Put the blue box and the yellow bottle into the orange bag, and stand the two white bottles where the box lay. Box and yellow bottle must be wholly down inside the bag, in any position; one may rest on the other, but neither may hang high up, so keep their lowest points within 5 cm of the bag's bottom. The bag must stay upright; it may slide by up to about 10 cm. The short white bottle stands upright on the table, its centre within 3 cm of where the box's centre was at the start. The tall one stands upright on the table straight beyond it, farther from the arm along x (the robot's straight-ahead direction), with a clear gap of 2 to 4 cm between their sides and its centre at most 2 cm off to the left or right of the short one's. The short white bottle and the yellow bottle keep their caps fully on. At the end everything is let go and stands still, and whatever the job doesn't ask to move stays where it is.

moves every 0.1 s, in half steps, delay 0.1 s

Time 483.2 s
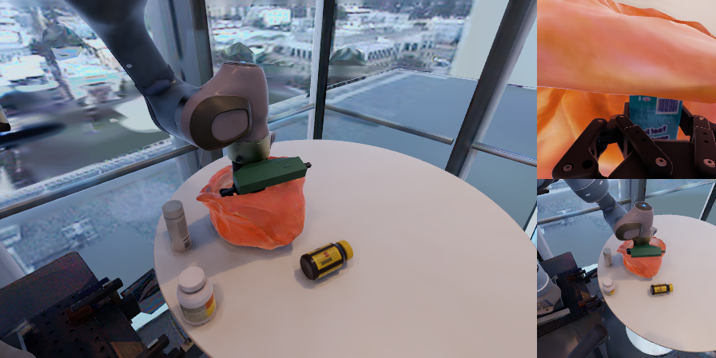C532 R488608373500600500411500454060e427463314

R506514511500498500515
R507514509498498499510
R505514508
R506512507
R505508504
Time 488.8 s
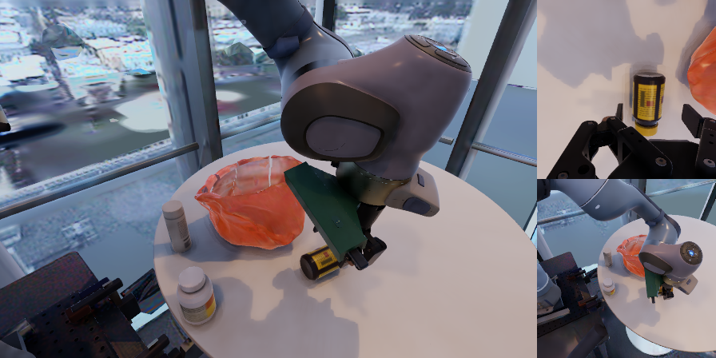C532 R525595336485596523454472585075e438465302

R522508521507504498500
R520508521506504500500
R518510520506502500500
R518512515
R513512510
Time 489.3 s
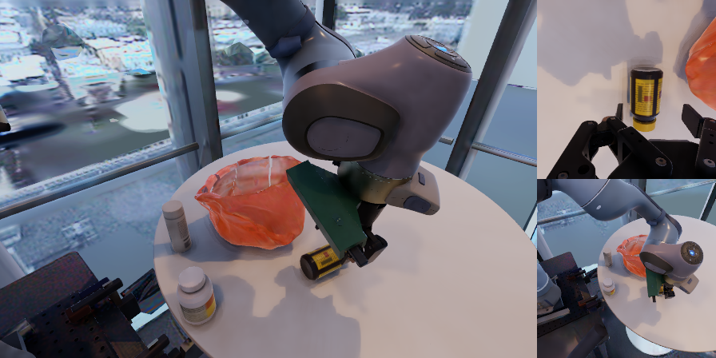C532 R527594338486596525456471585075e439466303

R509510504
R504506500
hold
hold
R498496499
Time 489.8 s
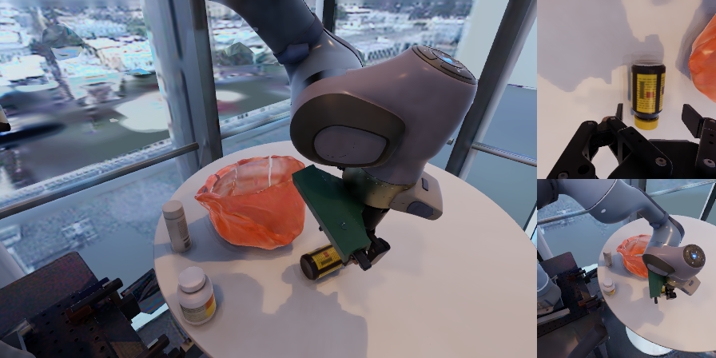C532 R529596339486596526456470585075e441467303

R496496499
R496496499
R496496499
R496496499
R496496499
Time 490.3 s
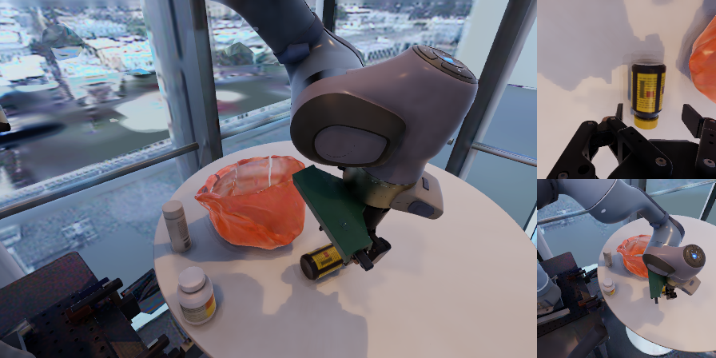C532 R529596339486595526455470584075e441467303

R496496499
R496496499
R498508506
R500520511500498500500
R497542518
R498564523498496499500
R496578522
R495582519
R496572516
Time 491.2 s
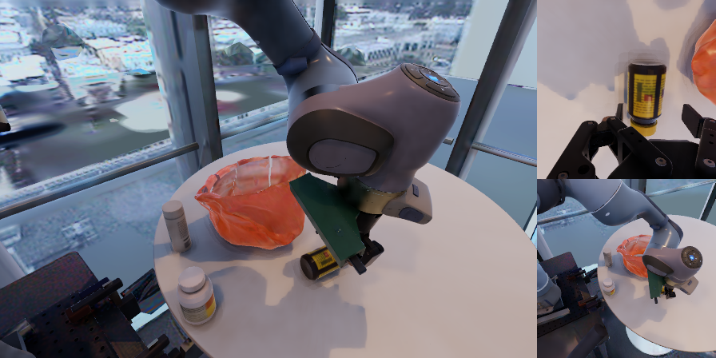C532 R528602343485595526454470584075e443469305

R498560512
R501542509
R504530506
R505520504
R505514504
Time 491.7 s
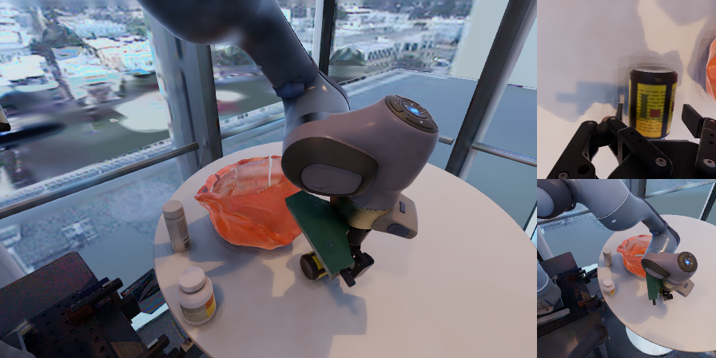C532 R526610344485595526454470584075e446473308

R505514504500500500460
R505514504500500500460
R505514504500500500460
R506512502498500499460
R506508502500500500460
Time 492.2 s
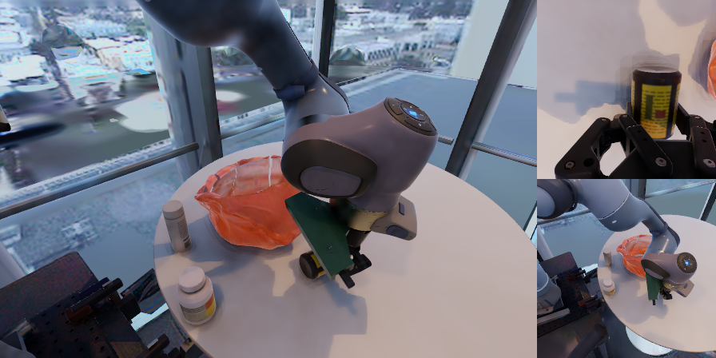C532 R527611344485595526454470584053e447473308

R506508502500500500460
R504508501500500500460
R502508501500500500460
R500508500
R500508500
R500508500
R500508500
R500508500
R500508500
R500508500
R500508500
R501508498
R500508500
R500508500
R501508498
R501508498
R501508498
R501508498
R500508500
R501508498
R501498496
R503488493
R508456486498494499490
R511424478498490499490
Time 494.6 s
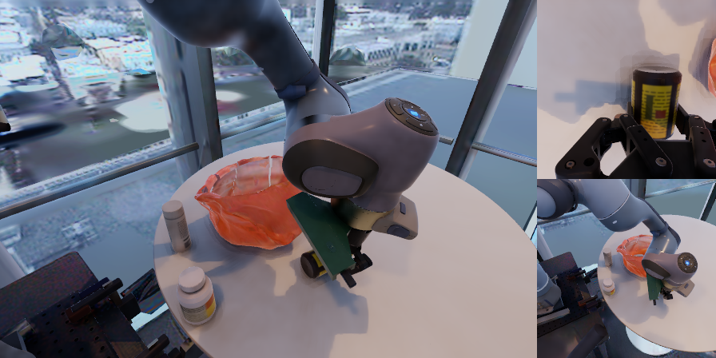C532 R527611345486595526454470583052e446473308

R510378469494472498490
R502338462491456496490
R483310467488434493490
R466300478487418490490
R438318499485406488490
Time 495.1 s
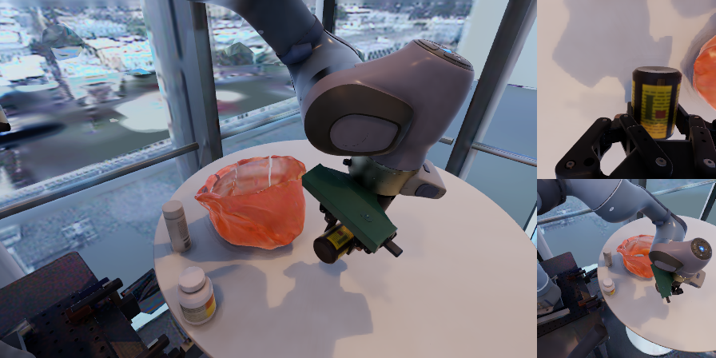C532 R531593342484597519434475570052e442468304

R417340519486400486490
R398372542487396484490
R385398554488396482490
R372422559491396479490
R362434562493396480490
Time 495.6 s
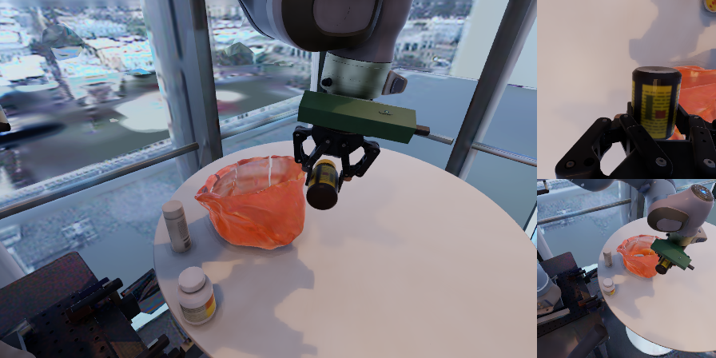C532 R520569353487599505402487516052e428460301

R359446563497404480490
R362456567500414478490
R375474556501434481490
R389490547499452485490
R424504520498472489490
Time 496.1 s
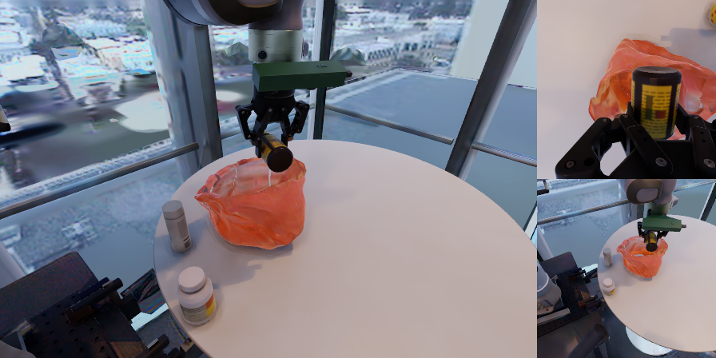C532 R497563372496600500408496462052e415455299

R453512499499484491490
R479506481498492493490
R491496473498496493490
R495488474498498493490
R497484475498500493490
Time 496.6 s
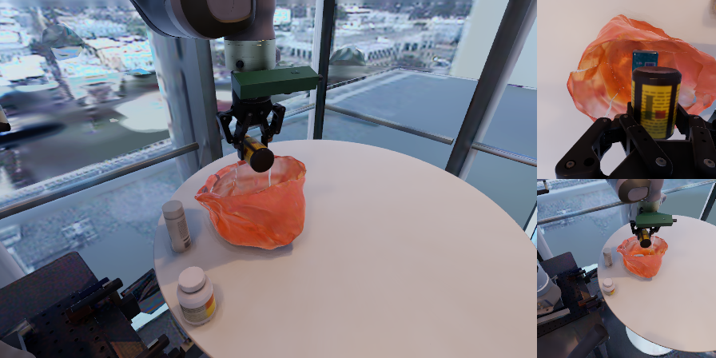C532 R489567377497600501412498453052e412454299

R497482475498500495490
R497482475498500495490
R496484477
R495486481
R494492487
